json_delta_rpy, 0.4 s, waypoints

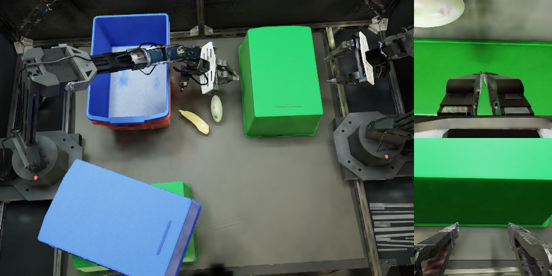R 218 -369 99, 3 73 -68, 100 -2 2, 64. L 215 -90 86, -3 -72 -69, 100 -1 -3, 0. Camera -285 9 1061, 31 -1 -95, -6 -100 -1

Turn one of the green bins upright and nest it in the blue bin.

{"right": {"position": {"x": -4.9, "y": 16.8, "z": -13.8}, "rotation": {"roll": 0.5, "pitch": 1.6, "yaw": 0.5}}, "left": {"position": {"x": -1.5, "y": -8.3, "z": -3.5}, "rotation": {"roll": -0.7, "pitch": -1.1, "yaw": -0.4}}}
